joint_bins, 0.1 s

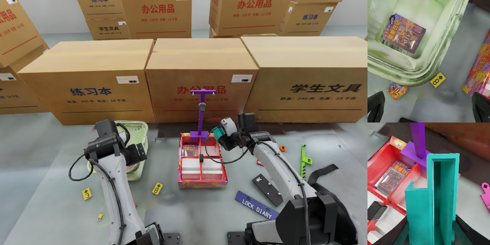R joints 6 83 72 -40 -16 -21, 382 -115 210, 58 34 -74, 52 -85 2, 41. L joints 24 74 89 -83 6 0, 244 293 267, 38 6 -92, 38 -92 10, 97. Camera -71 69 822, 68 1 -73, -1 -100 -2

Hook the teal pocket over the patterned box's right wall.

129 134 134 119 134 137 75 128 127 128 128 129 128 255
